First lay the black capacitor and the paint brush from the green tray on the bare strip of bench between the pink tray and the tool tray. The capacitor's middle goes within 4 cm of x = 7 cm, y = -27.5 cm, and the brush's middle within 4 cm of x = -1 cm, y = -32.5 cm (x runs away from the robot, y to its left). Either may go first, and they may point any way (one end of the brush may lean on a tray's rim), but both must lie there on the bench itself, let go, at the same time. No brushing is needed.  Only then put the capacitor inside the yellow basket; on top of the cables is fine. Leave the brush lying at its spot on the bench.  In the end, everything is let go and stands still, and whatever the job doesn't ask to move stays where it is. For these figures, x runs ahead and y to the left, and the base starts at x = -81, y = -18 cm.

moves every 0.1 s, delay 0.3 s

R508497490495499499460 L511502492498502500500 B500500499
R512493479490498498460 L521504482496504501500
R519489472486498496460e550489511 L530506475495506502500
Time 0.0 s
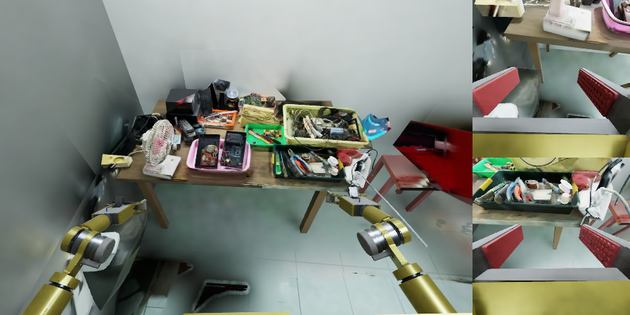C547 R604697384501564577600500498084e611645241 L394703378500567574600497504085e391645236 E500547

R523488466483497496477e560483518 L536507470494507502500
R529485462481496494500 L542508465494508502500
R533484459480496494500 L545509463493509502500
R532484458479496495500e551468528 L548509461492509502500
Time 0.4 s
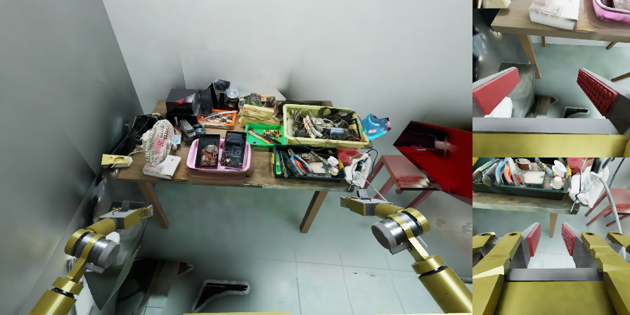C547 R612696373503578563600496500031e624641245 L404704370503572570600498498085e394645233 E500547

R535484455477497494500e553462530 L549508460492509503500
R536483456478495493500 L548509460492509502500e504500494
R534484459479496494500 L548508462493509502500e500501498
R529487461481497495500e528466520 L543507465494508502500
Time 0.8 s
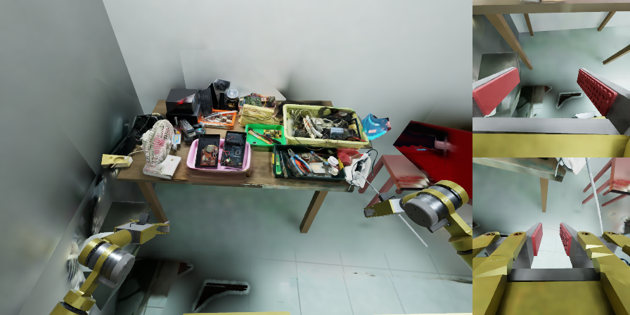C547 R630689351509595529599488509028e645629257 L427708352510580559599500483085e399646228 E500547

R526488465482497495500e529464517 L540507468494507501500
R524491470485497495500 L532506473494506502500e501501504
R518493477489498497500 L525504479496505502500e495501508
R508497487494499499500e510485505 L513502490499504501500
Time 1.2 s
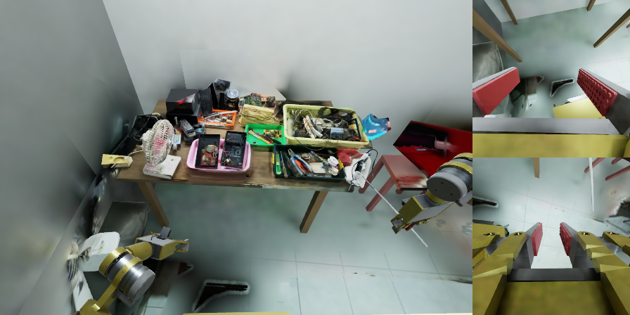C547 R642683335516599503597484518028e656617266 L445710339515585550596499473085e402646227 E500547

R500500497e508489503 L502502497
L498502498
R497501499 L499502498
R497501500 L499502499
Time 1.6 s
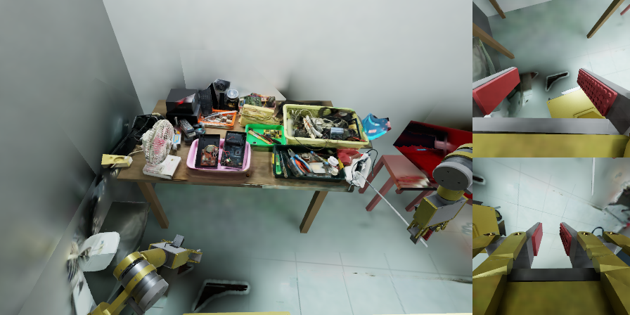C547 R648681328519598490596483522028e662609270 L455711332517588545594499467085e403646228 E500547

R497502500 L499501499
R498501499
hold
hold
hold
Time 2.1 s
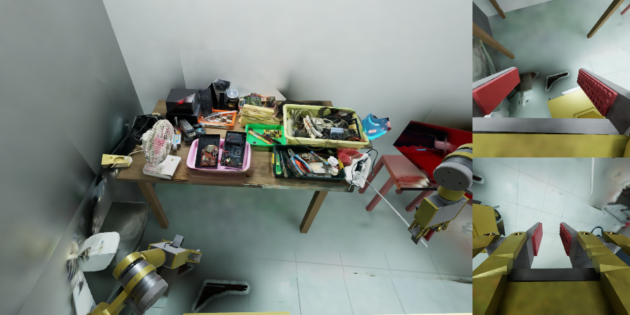C547 R649681327520597490596483522028e662609270 L454711332517588545594499467085e403646228 E500547

B505501504
B510501509
B515501513
B518502515
B519502517
B519502518
B519502518
B519502518
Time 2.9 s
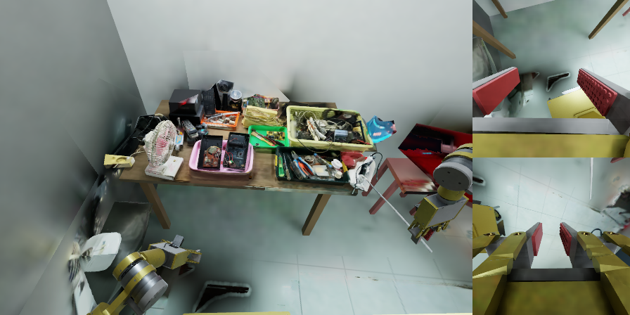C547 R648677327520597490596483523028e662605269 L453708330516588545595499468085e403642225 E500547

B519502518
B518503518
B518503518
B518503518
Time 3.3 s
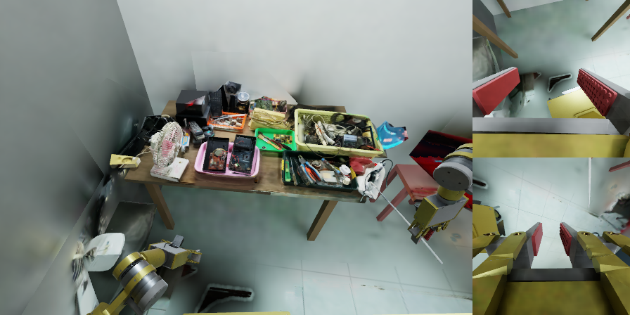C547 R652677327520597490596483523028e666605270 L457708329516588545595499468085e407642224 E500547

B519502518
B519502518
B519502517
B519502517
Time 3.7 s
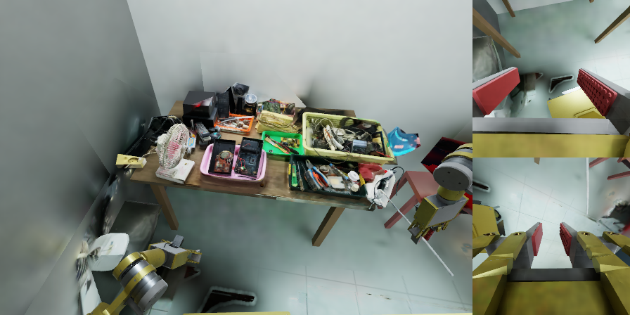C547 R646682330520597490596483523028e660610272 L452713333516588545595499468085e401648228 E500547

B519502517
B519502518
B519502518
B518502518
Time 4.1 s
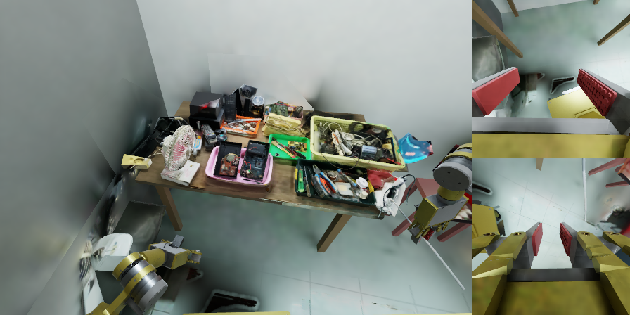C547 R645680321520597490596483522028e659608263 L451711326517588545594499467085e399646222 E500547

B518502518
B518502518
B519502518
B519502518
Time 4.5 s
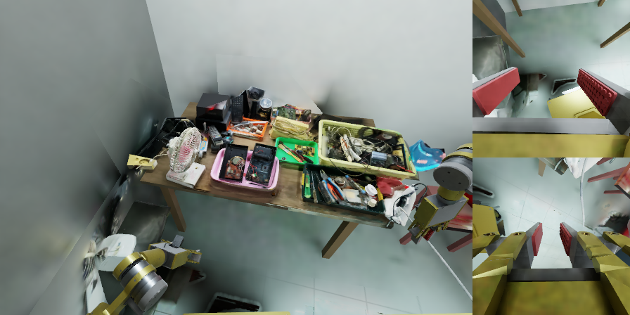C547 R650679330520597490596483524028e665606272 L455709330516588545595499469085e406644225 E500547

B519502518
B519502518
B519502518
B519502518
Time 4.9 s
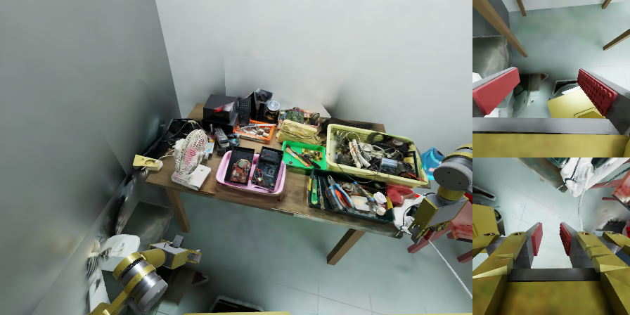C547 R648678325520597490596483522028e662606267 L454709330517588545594499467085e402644225 E500547

B519502518
B519502518
B519502518
B519503517
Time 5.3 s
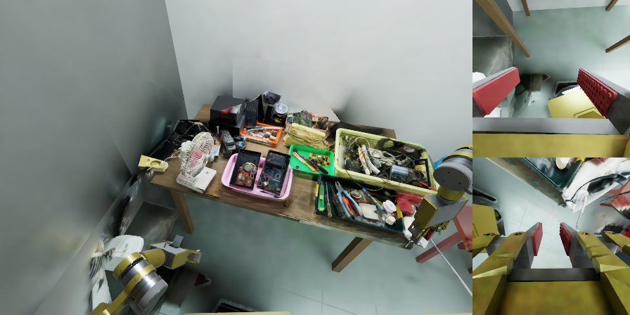C547 R649676326520597490596483522028e663604268 L455707330516588545595499468085e403641225 E500547

B519503517
B519502518
B519502518
B518502518
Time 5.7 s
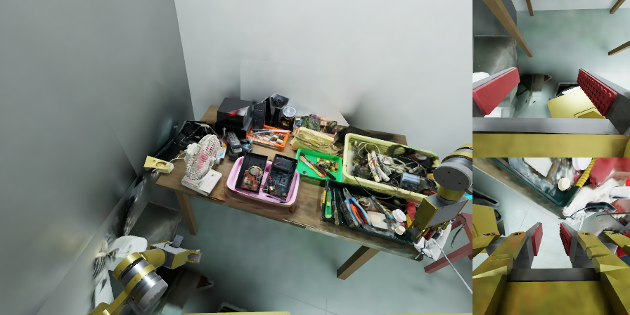C547 R648678330520597490596483523028e663606272 L454709332516588545595499468085e404643227 E500547

B518502518
B518502518
B519502518
B519502518
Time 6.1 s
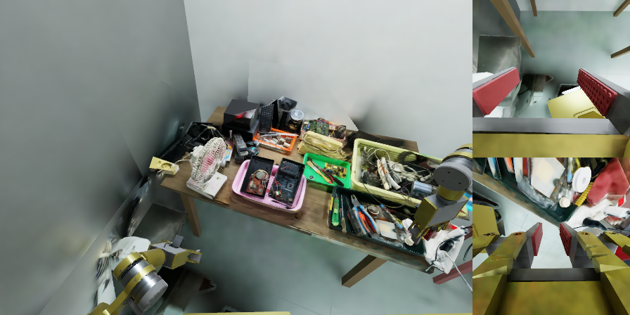C547 R654677330520597490596483523028e668605273 L459708333516588545595499468085e409643228 E500547

B519502518
B519502518
B519502518
B519502518
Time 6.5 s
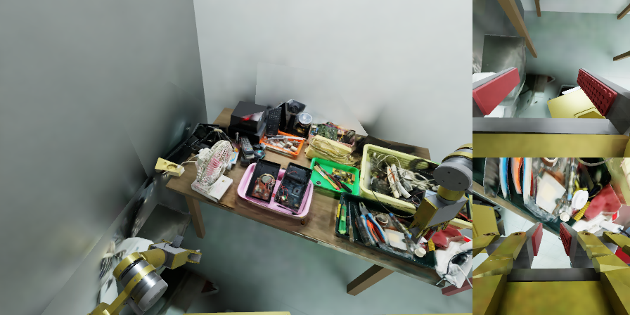C547 R649682323520597490596483522028e663610265 L454712327516588545595499468085e403647222 E500547

B519502517
B519502517
B519502517
B519502518
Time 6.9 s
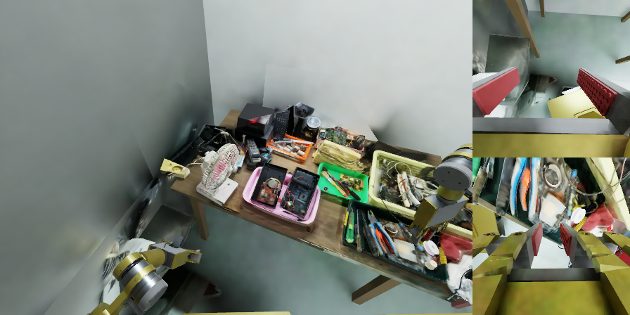C547 R648680329520597490596483524028e663608272 L454711331516588545595499469085e404645225 E500547

B519502518
B519502518
B519502518
B519502518
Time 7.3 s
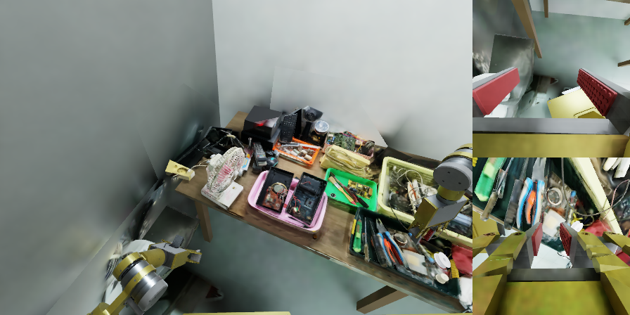C548 R649681325520597490596483522028e663609267 L455712330517588545594499467085e403646225 E500547

B519502518
B519502518
B519502518
B518502518
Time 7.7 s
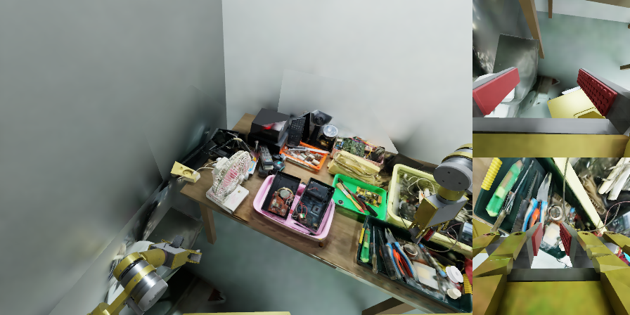C547 R647681326520597490596483522028e661609268 L453712331516588545594499467085e401646226 E500547

B518502518
B518502518
B519502517
B519502517
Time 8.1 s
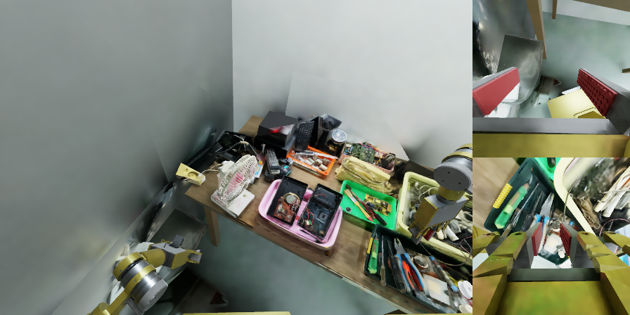C547 R653681332520597490596483524028e668609274 L459712333516588545595499469085e409646228 E500547

B519501518
B519501518
B519501518
B519502518
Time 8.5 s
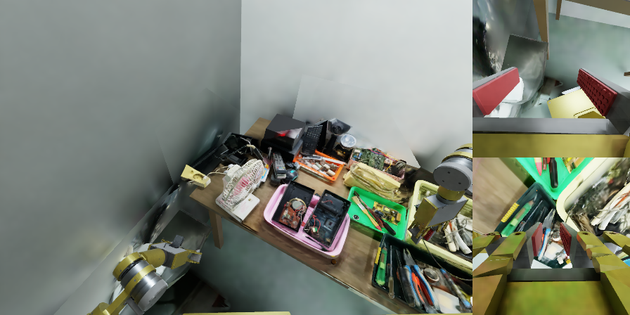C547 R648679329520597490596483522028e662607272 L453710334516588545594499467085e402644229 E500547

B519502518
B519502518
B519502518
B519502518
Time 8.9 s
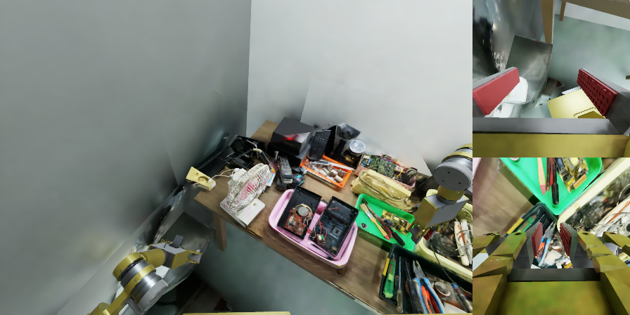C547 R649679331520597490596483523028e663607273 L454710334516588545595499468085e404644229 E500547

B519502517
B519502518
B519502518
B519502518
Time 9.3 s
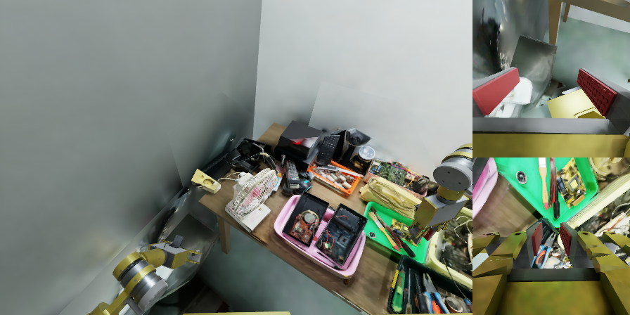C547 R646677327520597490596483522028e661605269 L452708330516588545595499468085e401643225 E500547

B519502518
B519501518
B519501518
B519501517
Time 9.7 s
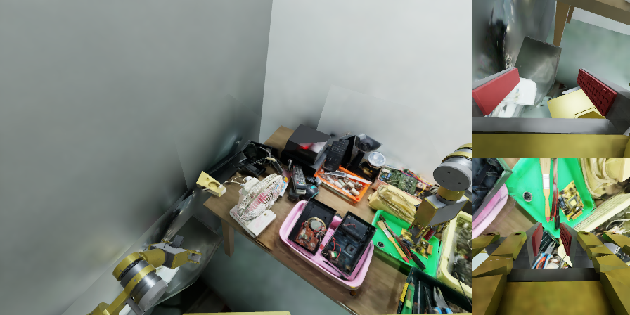C547 R650680327520597490596483523028e665608270 L456711330516588545595499468085e405646225 E500547

B519502517
B519502518
B519502518
B514501513
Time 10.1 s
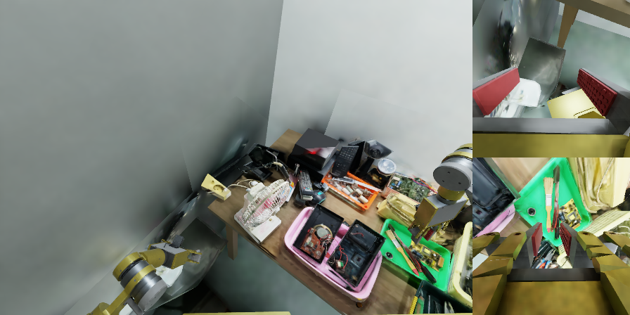C547 R651679332520597490596483523028e665607275 L457710335516588545595499468085e406644229 E500547

B509501508
hold
hold
hold
